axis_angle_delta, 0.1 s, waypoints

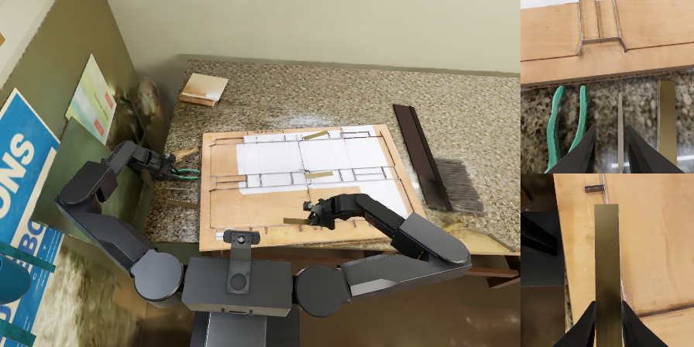R 290 -233 94, 5 51 -86, 100 -2 4, 22. L 459 309 82, 2 -69 -73, -100 -2 -1, 27. Camera -184 -46 1088, 56 1 -83, 5 -100 2

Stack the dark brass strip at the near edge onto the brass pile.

right position: 0.1 3.1 -0.6; rotation: 0.03 0.70 0.72 3.7; gripper: 1.1
left position: 1.2 1.7 0.9; rotation: 0.03 0.09 1.00 4.4; gripper: 2.8
